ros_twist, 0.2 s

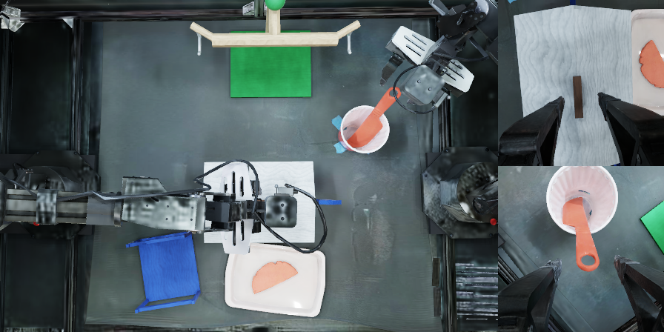R 196 -267 172, -32 27 -91, 58 81 4, 53. L -20 1 164, 0 -42 -91, -100 0 0, 35. Camera 5 0 900, 7 2 -100, -1 -100 -2

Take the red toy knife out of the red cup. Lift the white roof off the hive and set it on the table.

right_twist: {linear: {x: -0.027, y: 0.024, z: -0.083}, angular: {x: 0.00, y: 0.00, z: 0.00}}
right_gripper: {position: 0.054}
left_twist: {linear: {x: 0.002, y: -0.003, z: -0.055}, angular: {x: 0.00, y: 0.00, z: 0.00}}
left_gripper: {position: 0.036}
